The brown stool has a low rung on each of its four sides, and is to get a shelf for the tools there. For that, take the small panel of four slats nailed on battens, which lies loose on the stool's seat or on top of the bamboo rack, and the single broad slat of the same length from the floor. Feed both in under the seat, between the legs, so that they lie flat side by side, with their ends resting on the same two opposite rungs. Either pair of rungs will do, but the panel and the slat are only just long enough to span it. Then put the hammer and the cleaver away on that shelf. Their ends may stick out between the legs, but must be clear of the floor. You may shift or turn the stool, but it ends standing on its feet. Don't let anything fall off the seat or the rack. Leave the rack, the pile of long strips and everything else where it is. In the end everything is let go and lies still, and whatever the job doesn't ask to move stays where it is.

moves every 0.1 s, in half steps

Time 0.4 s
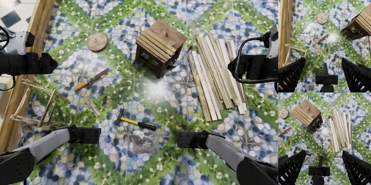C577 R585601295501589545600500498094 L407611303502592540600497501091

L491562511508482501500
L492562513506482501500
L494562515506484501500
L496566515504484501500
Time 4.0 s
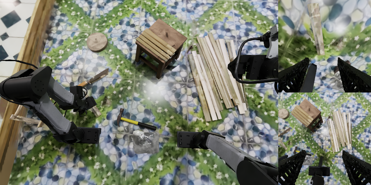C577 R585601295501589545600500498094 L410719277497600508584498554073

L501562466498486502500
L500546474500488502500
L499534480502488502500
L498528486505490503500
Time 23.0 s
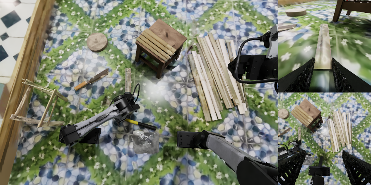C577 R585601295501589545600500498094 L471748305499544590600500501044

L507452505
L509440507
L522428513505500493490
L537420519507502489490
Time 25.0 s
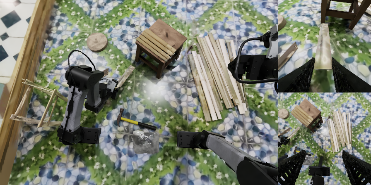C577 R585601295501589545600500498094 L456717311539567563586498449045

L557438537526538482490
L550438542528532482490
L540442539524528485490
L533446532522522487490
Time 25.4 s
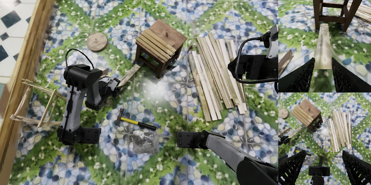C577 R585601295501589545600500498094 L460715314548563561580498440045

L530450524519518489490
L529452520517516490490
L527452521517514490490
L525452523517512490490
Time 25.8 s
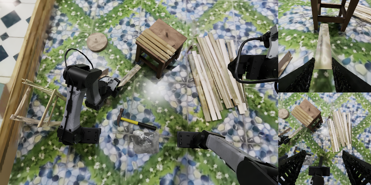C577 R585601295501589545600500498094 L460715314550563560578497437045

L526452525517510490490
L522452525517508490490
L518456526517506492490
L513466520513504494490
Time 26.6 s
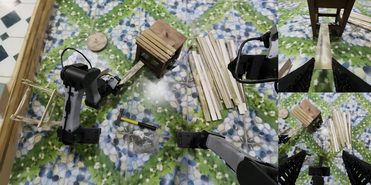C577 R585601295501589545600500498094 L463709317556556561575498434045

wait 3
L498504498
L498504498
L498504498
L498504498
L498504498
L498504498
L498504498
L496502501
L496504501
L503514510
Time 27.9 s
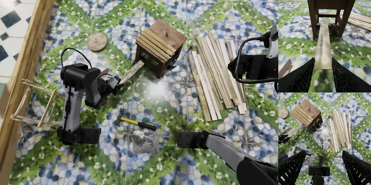C577 R585601295501589545600500498094 L463709317556555562575499434045

L511524521502496500490
L525536537504496497490
L532552540502496498490
L541560537497496496490
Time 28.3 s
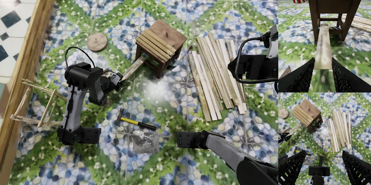C577 R585601295501589545600500498094 L467710325556550566575501434045

L543560536497496496490
L543560534495496497490
L541566533492496499490
L539566531488496502490
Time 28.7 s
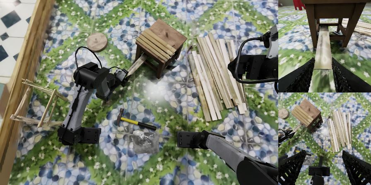C577 R585601295501589545600500498094 L477713336559542569575503434045

L541568533486498502490
L539566533484498502490
L537568533484498504490
L535568534483498506490
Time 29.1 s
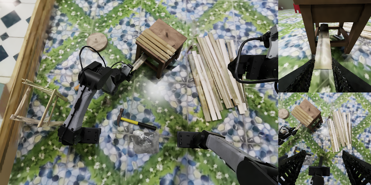C577 R585601295501589545600500498094 L485714346561538570575503434045

L535568536483498506490
L533566538483498506490
L533566538481498507490
L529562532481498507490
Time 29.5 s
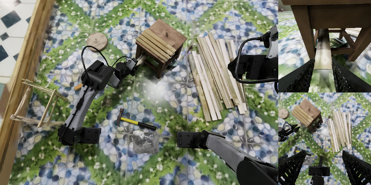C577 R585601295501589545600500498094 L493714357561536570574503433045

L526560525481498507490
L520560515483498508490
L508564499483498508490
L505560495483498508490
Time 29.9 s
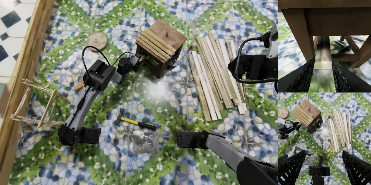C577 R585601295501589545600500498094 L497714363562537570574502433045

L503558494483498506490
L506552499487498506490
L508546499489498506490
L508548497489498506490
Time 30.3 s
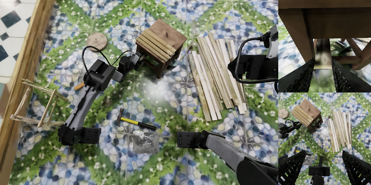C577 R585601295501589545600500498094 L498713365561537570574502433045

L505548495487498506490
L505550495487498506490
L503550495486498504490
L501552492488498504490
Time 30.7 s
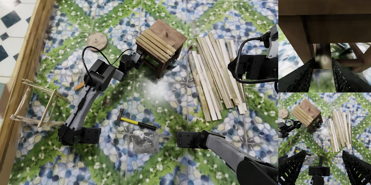C577 R585601295501589545600500498094 L500712367562536570574503433045

L498554486487498506490
L498556482487498506490
L498554482487498506490
L498552484489498506490
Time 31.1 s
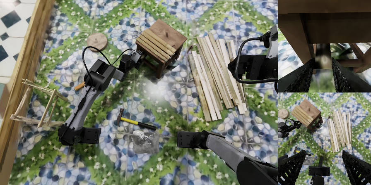C577 R585601295501589545600500498094 L500713368561537570574502433045

L498552484489498506490
L496546484488498504490
L496530488492498503490
L498510498
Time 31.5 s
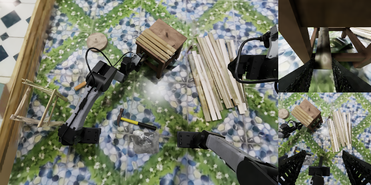C577 R585601295501589545600500498094 L499720365560542568575501434045

L501496504
L503492504
L503494504
L502496502
L502496502
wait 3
L502514500496502501490
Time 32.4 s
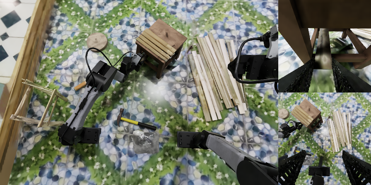C577 R585601295501589545600500498094 L499720365560542568575501434045

L504530497490502503490
L502530498490502503490
L506532501488500504490
L511528507490500503490
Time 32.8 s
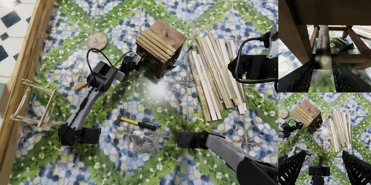C577 R585601295501589545600500498094 L500721367559543568575500434045

L515522510492500503490
L513520508492500503490
L511520505493500505490
L507524505493500505490
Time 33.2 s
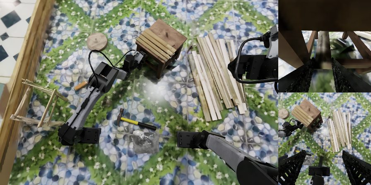C577 R585601295501589545600500498094 L504722369560543567575500434045

L505524503493500505490
L500520502493500505490
L498516500493500505490
L498512500495500505490
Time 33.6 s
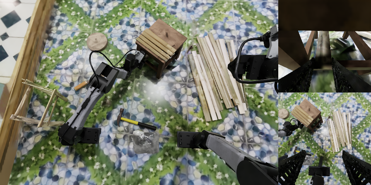C577 R585601295501589545600500498094 L505723371560544567575499434045

L500512500495500505490
L498512498495500505490
L497514496495500505490
L497514494495500505490
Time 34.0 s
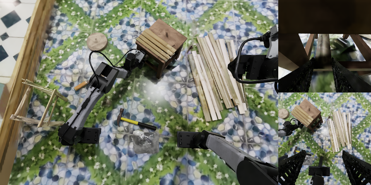C577 R585601295501589545600500498094 L505723371559545566575499434045

L497512496
L497512496
L495512497
L495512495
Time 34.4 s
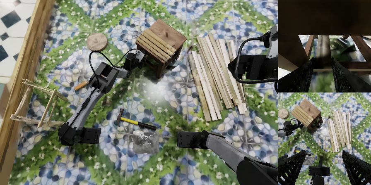C577 R585601295501589545600500498094 L505723371559546566575499434045

L495512495
L495512495
L495512495
L495510495
L495510495
L495510495
L495510495
L497510494
L497510494
L497510496
L497508496
L497508496
L497508496
L497506496
L497506496
L498504498
L498504498
L498504498
R496498519512490496500 L498502498500500500514
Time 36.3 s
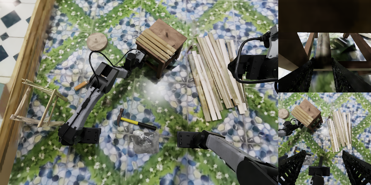C577 R585601295501589545600500498094 L505723371559546566575499434045

R491496538523480493500 L498504498500500500511
R490508558533468487500 L493480493506502497510
R487512570540458484500 L489448491515504490500
R484512575540454484500 L474434473513504490500
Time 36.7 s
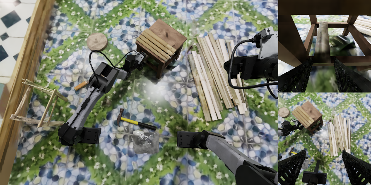C577 R585607300499585552600496509094 L503726366558550564574500433055

R482508577542454482500 L465420462511504490500
R483498569538460485500 L479394483520504487500
R484486549531470490500 L511352537535504477500
R486474532525480493500 L537330576545506472500
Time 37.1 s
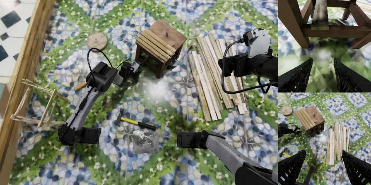C577 R584611307495580559597489522094 L493735352554562557575497434055

R489474520520486495500 L543338579545506472500
R489480512514490498500 L539356567539506475500
R489484508512492500500 L536370560537506477500
R487498520514484498500 L511372539532508480500
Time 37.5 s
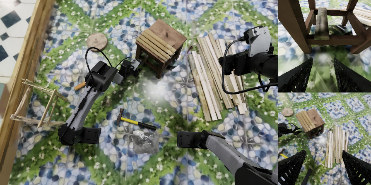C577 R584609309494577564596486525094 L495728356556556561574498433055

R486512530517478494500 L486374518524508485500
R487524540517474492500 L459392494517508492500
R489518536515478492500 L467420494515506494500
R489514540519478491500 L464448489508508499500
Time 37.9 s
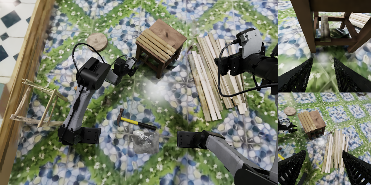C577 R583613312490574566593483533094 L488719353557556561574498433055

R490518542519476491500 L460464485505508503500
R488528544519474489500 L447468479499510506500
R491520540517478492500 L454468490501508504500
R490520542519476491500 L448476491497508506500
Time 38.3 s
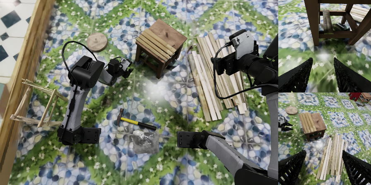C577 R581617316486569571587475542094 L477718349555561557573499432055

R490524542519476491500 L445486483495510509500
R488532544519474489500 L436492474492512513500
R491526538515478492500 L447490483493510511500
R489522538517476492500 L446492485493510511500
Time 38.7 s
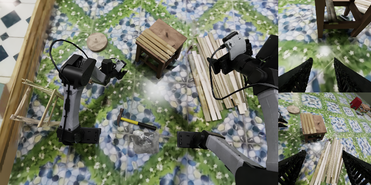C577 R580622321481564574581468549094 L466720345551569552572500431055

R487522538519476489500 L443496482491512511500
R487530538521474489500 L432500475487512512500
R488528532517478492500 L443498482491510509500
R488526534517476492500 L441498484491510511500
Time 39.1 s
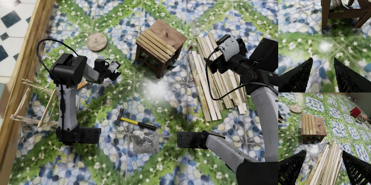C577 R579626324477560576575461554094 L455721343547575547571500430055

R486524534521474491500 L441500484492510513500
R487530536521472489500 L431502483490510515500
R488526528517478492500 L448500487491510511500
R490522528519478491500 L441504484489510512500
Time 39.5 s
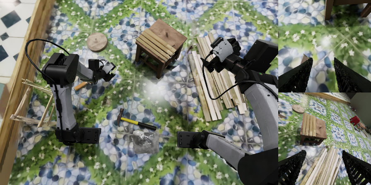C577 R576630328470555578565452559094 L443724339541582541569501428055

R488522528521478491500 L441508480490510514500
R486532528521476491500 L431510481488510516500
R487530524515480492500 L440504490492508513500
R489528524517478492500 L436504491490508514506
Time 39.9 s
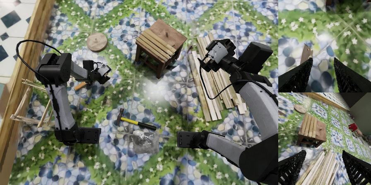C577 R575634331465550579558446560094 L434727335537586534567500426055

R487524524521478491500 L434508489490508515506
R485534524521476491500 L423512484486508518500
R487532520517478494500 L431512485488506516500
R487530520519478491500 L429514481486508518500
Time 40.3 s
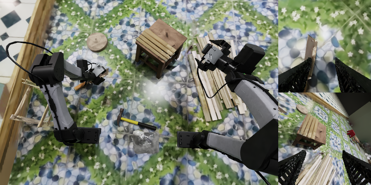C577 R573638334458545579548437561094 L422728332532590528566500425061

R485528520521476491500 L426516478486510518500
R482536519521474491500 L416520473482510519500
R488532514517480492500 L430518475484508516500
R486532514519480491500 L429522469482508515500
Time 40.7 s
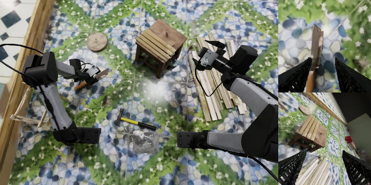C577 R571642336453540578540430560094 L411729332526593525564502423061

R484530514521478491500 L430526461480510515500
R482540517523474491500 L419530456476510515500
R485534510515480494500 L440532460480508513500
R485532510517480492500 L437534454478508513500
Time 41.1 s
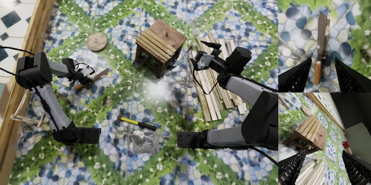C577 R569647339446535577530422555094 L398729330520596520562504422061

R484530512521478491500 L436536446476510513500
R482540515523476491500 L424536448474510514500
R480546513523474491500 L415530451474508516500
R478542513527472490500 L408528450474508516500
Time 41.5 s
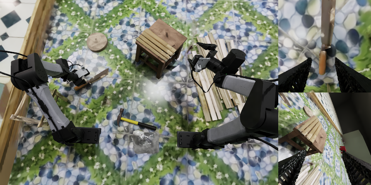C577 R567653340440530574520416550094 L385730328513598515560505420061

R478538513529472488500 L414526447474510514500
R474546514533468487500 L449528450477508509500
R468550516536466485500 L482528454478508503500
R464556517541464486500 L506530459482506500500
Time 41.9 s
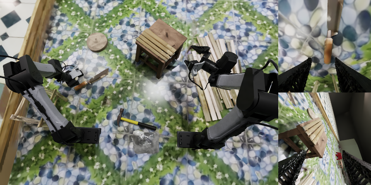C577 R563662342432525569509409541094 L375730325507599511558505419061

R463560513541464486500 L514528466484506498500
R473538510531472490500 L512528472486504498500
R477532507529476490500 L514528472486502498500
R478528505527478492500 L513524476488502498500
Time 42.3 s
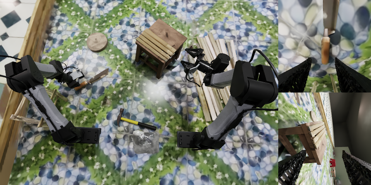C577 R560668343424518563498404526094 L376732322508599507557501418061

R478542505523478493500 L508512485492502499500
R482542498514484496500 L502502498
R484536500512486496500 L499498504
R486530500512488496500 L499498504
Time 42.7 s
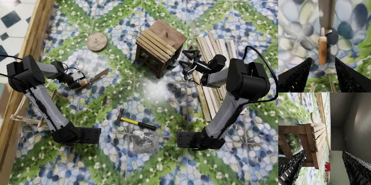C577 R557672343421515559493402516094 L376733321508600504557499418061

R486534502510488497500
R488536500508488499500
R488536500506490499500
R488536500504490499500
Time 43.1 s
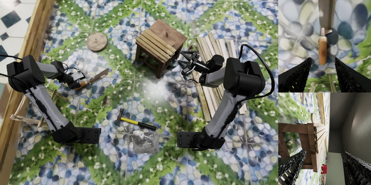C577 R556674344418513556491401509094 L376733321508600504556499417061

R488536498504490499500
R490532497500492500500
R492528497
R494524497
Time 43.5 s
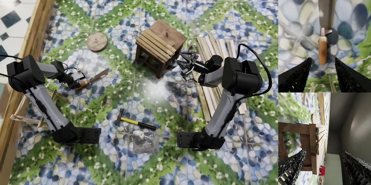C577 R555676344417512554489401506094 L376733321508600504556499417061

R495524497494498501500
R496524499494498501500
R496524499494498503500
R497522496492498503500
